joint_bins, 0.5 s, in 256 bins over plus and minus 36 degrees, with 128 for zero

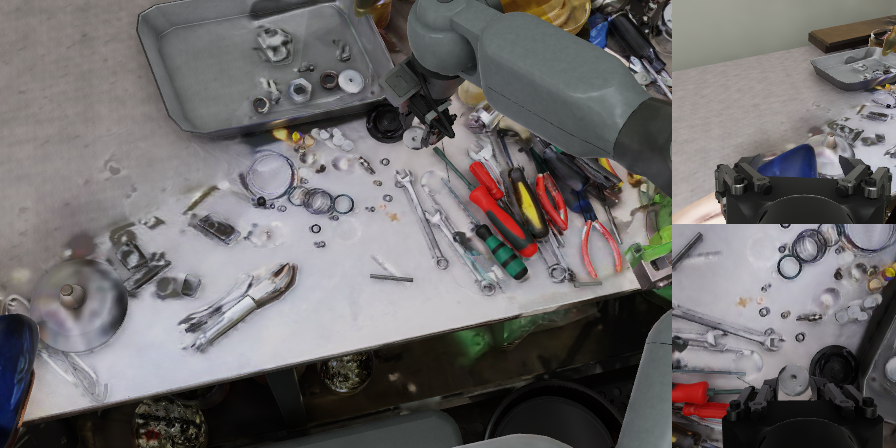R joints -142 -56 89 68 18 -4 -68, 602 -220 58, 5 1 -100, 89 46 5, 37. L joints 134 -49 -113 -122 -52 33 48, 303 456 253, 77 -30 -56, -38 -93 -2, 89. Camera 91 14 1166, 34 -7 -94, -22 -98 0

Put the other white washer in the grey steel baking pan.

111 82 132 50 118 180 147 0 128 128 128 128 128 128 128 255
